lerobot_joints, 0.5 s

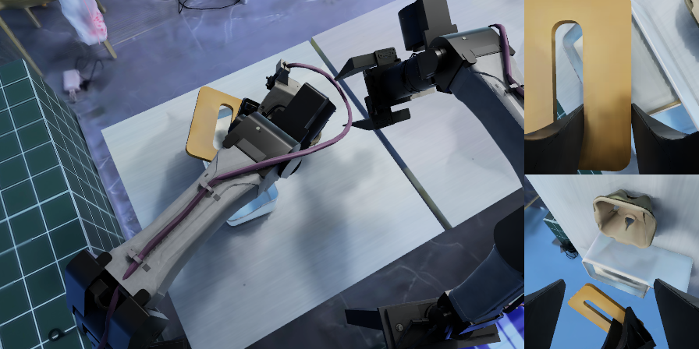R joints 6 109 100 -58 -19 86, 430 -174 174, 32 36 -88, -90 -16 -40, 86. L joints -49 118 112 -61 -39 -13, 368 44 173, 68 19 -71, -27 -83 -49, 43. Camera 81 42 762, 35 -5 -94, -14 -99 0
{"right_j1.pos": 6.4, "right_j2.pos": 109.1, "right_j3.pos": 100.2, "right_j4.pos": -58.4, "right_j5.pos": -18.6, "right_j6.pos": 86.2, "right_grip.pos": 99, "left_j1.pos": -48.6, "left_j2.pos": 117.8, "left_j3.pos": 111.9, "left_j4.pos": -61.4, "left_j5.pos": -39.3, "left_j6.pos": -12.9, "left_grip.pos": 49}

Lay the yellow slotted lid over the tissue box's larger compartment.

{"right_j1.pos": 6.4, "right_j2.pos": 109.1, "right_j3.pos": 100.2, "right_j4.pos": -58.4, "right_j5.pos": -18.6, "right_j6.pos": 86.2, "right_grip.pos": 99, "left_j1.pos": -45.9, "left_j2.pos": 118.4, "left_j3.pos": 106.1, "left_j4.pos": -52.2, "left_j5.pos": -38.9, "left_j6.pos": -33.6, "left_grip.pos": 0}
